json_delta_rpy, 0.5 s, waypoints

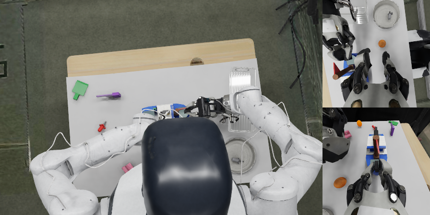R 322 -94 98, -1 94 -35, 100 1 0, 11. L 216 -84 135, -9 -66 -75, -99 13 1, 32. Camera 93 29 1625, 16 -1 -99, -9 -100 0

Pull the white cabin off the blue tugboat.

{"right": {"position": {"x": -0.2, "y": 0.1, "z": 0.0}, "rotation": {"roll": 0.0, "pitch": 0.0, "yaw": -0.1}, "grip": 0.00}, "left": {"position": {"x": 81.7, "y": 71.9, "z": 29.7}, "rotation": {"roll": 1.6, "pitch": -1.0, "yaw": 5.9}, "grip": 0.27}}
